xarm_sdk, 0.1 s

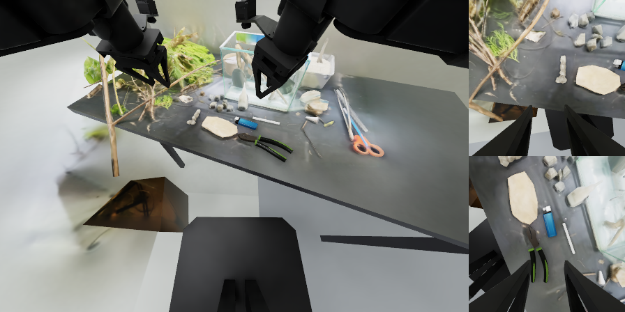R 499 -43 153, 21 19 -96, 78 -63 4, 40. L 539 210 146, 25 -5 -97, -20 -98 0, 39. Base. Camera 221 24 326, 51 1 -86, 1 -100 0
right.set_servo_cartesian([499.0, -43.2, 153.1, 177.5, -16.2, 51.6])
right.set_gripper_position(336)
left.set_servo_cartesian([538.7, 210.4, 145.8, 180.0, -14.5, -11.5])
left.set_gripper_position(333)
base.move(0.0, 0.0, 0.0)

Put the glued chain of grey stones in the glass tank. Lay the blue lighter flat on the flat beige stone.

right.set_servo_cartesian([504.5, -37.3, 117.2, 179.5, -14.3, 54.2])
right.set_gripper_position(342)
left.set_servo_cartesian([541.6, 198.0, 115.5, 179.8, -13.4, -11.9])
left.set_gripper_position(337)
base.move(-0.1, 0.0, 0.0)
